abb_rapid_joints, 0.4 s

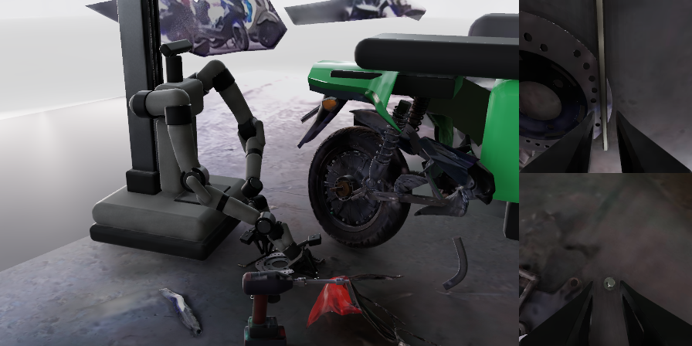R joints -7 3 -12 -62 5 22 -2, 562 -128 23, 68 14 -72, 21 -98 0, 31. L joints -32 6 -84 -71 -27 41 -47, 356 -48 21, 6 -3 -100, -92 39 -7, 25. Camera 927 -1647 956, -33 88 -34, 94 35 0
T_ROB_R: MoveAbsJ [-6.7,3.4,-11.7,-62.1,5.5,22.2,-1.8], vmax, fine, tool0;
T_ROB_R: g_MoveTo 30.6;
T_ROB_L: MoveAbsJ [-32.2,5.9,-84.0,-70.8,-26.8,41.4,-46.6], vmax, fine, tool0;
T_ROB_L: g_MoveTo 24.7;

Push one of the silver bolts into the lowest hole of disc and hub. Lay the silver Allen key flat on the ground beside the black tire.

T_ROB_R: MoveAbsJ [-6.9,3.2,-11.5,-62.0,5.4,22.0,-1.4], vmax, fine, tool0;
T_ROB_R: g_MoveTo 0.0;
T_ROB_L: MoveAbsJ [-31.3,6.0,-83.4,-70.2,-27.1,41.0,-45.2], vmax, fine, tool0;
T_ROB_L: g_MoveTo 0.0;
